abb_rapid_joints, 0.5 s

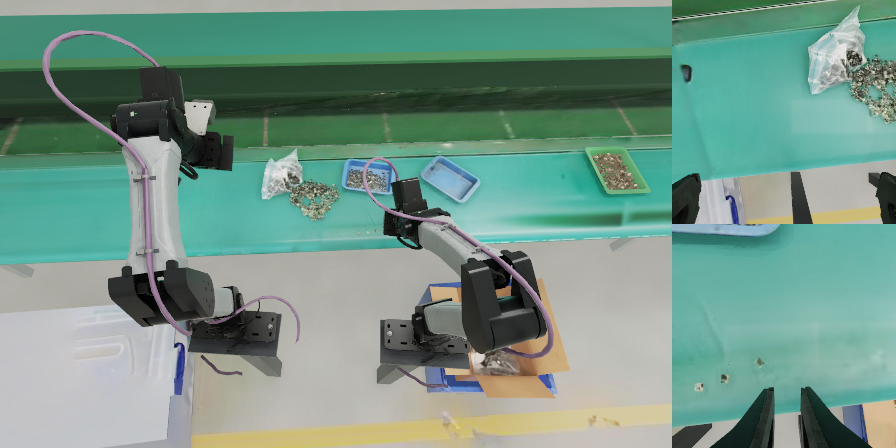R joints 18 73 33 -20 9 16, 284 -166 71, 51 1 -86, -1 -100 -1, 13. L joints 13 75 91 -78 5 11, 279 275 307, 48 1 -88, 0 -100 -2, 90. Camera -188 -9 894, 48 1 -87, 5 -100 2
T_ROB_R: MoveAbsJ [17.7,73.0,33.4,-20.4,8.6,15.9], vmax, fine, tool0;
T_ROB_R: g_MoveTo 13.1;
T_ROB_L: MoveAbsJ [12.7,74.9,91.2,-78.1,5.3,11.4], vmax, fine, tool0;
T_ROB_L: g_MoveTo 89.6;

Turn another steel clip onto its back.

T_ROB_R: MoveAbsJ [17.5,73.2,33.2,-20.6,8.3,15.6], vmax, fine, tool0;
T_ROB_R: g_MoveTo 14.0;
